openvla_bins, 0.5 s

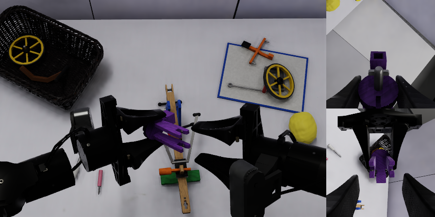R 57 51 570, -83 -17 54, -10 -90 -43, 46. L -10 30 628, 88 -29 37, -11 -90 -43, 37. Camera 931, 0 -40 -92

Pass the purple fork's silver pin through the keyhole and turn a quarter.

106 124 139 128 127 127 117 128 128 128 128 128 128 0
